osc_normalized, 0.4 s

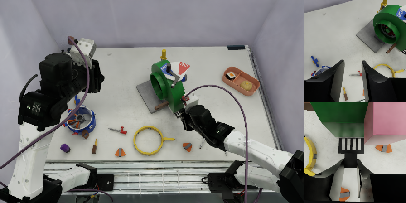R 253 -110 114, 74 36 -57, 44 -90 1, 22. L 268 211 413, 86 -30 -43, -33 -95 0, 31. Camera -165 18 971, 51 2 -86, -1 -100 -2

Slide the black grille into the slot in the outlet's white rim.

[0.036, 0.015, -0.006, 0.000, 0.000, 0.000, 1.00, 0.000, 0.000, 0.000, 0.000, 0.000, 0.000, 0.23]
